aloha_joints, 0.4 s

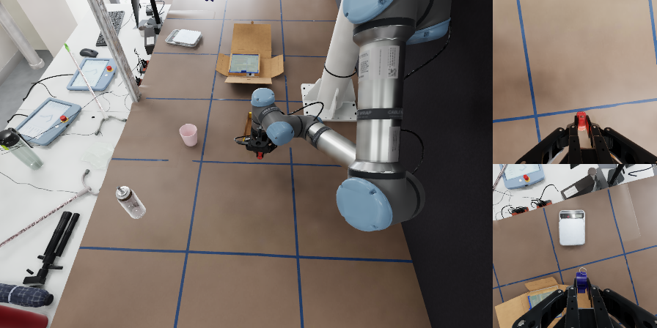R joints 76 -64 93 -106 132 35, 641 -532 278, 0 0 -100, -24 -97 1, 22. L joints -36 -88 -116 -108 -114 -146, 342 403 79, 0 0 -100, 99 -15 0, 20. Camera 372 1111 1020, 2 -57 -82, -100 -3 -1
[-0.622, -1.537, -2.016, -1.877, -1.995, -2.540, 0.23, 1.328, -1.111, 1.628, -1.843, 2.299, 0.607, 0.25]

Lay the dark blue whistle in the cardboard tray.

[-0.622, -1.537, -2.016, -1.877, -1.995, -2.540, 0.00, 1.142, -0.963, 1.529, -1.792, 2.208, 0.461, 0.00]
